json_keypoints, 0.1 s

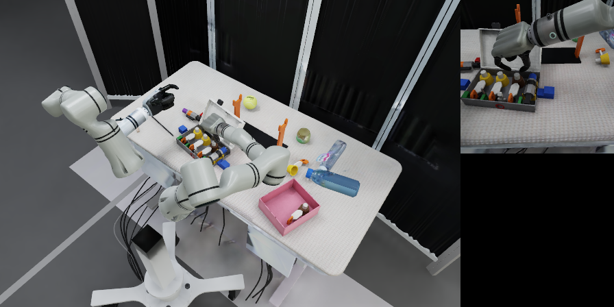R 389 89 70, -12 2 -99, 15 99 0, 26, tips -16 97 109, -32 120 134, -29 87 77, -41 86 60, -60 81 54. L 335 230 279, 38 -63 67, 87 49 -3, 51, tips 20 88 120, 43 130 141, 36 84 80, 49 85 63, 64 81 53. Camera -328 -574 1150, 50 40 -77, 63 -78 0
{"right": {"points": [402.8, 86.3, 188.9, 385.3, 65.9, 69.7, 392.3, 111.2, 69.8], "thumb": [-15.8, 97.1, 109.1], "index": [-32.4, 120.2, 133.9], "middle": [-28.6, 86.9, 77.5], "ring": [-40.9, 86.0, 60.1], "little": [-59.9, 80.9, 54.4]}, "left": {"points": [288.6, 305.8, 198.2, 365.5, 247.2, 277.6, 303.6, 212.4, 280.1], "thumb": [19.5, 88.5, 119.6], "index": [42.6, 129.8, 141.0], "middle": [35.6, 84.3, 80.5], "ring": [48.6, 85.3, 63.4], "little": [64.2, 81.1, 53.3]}}

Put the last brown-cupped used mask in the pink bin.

{"right": {"points": [402.6, 86.2, 177.8, 384.4, 62.8, 58.6, 392.8, 114.2, 58.6], "thumb": [-15.6, 97.5, 108.4]}, "left": {"points": [288.7, 305.8, 198.4, 368.6, 248.8, 277.8, 300.6, 210.6, 280.4], "thumb": [19.2, 89.2, 118.8], "index": [42.6, 129.2, 141.0]}}
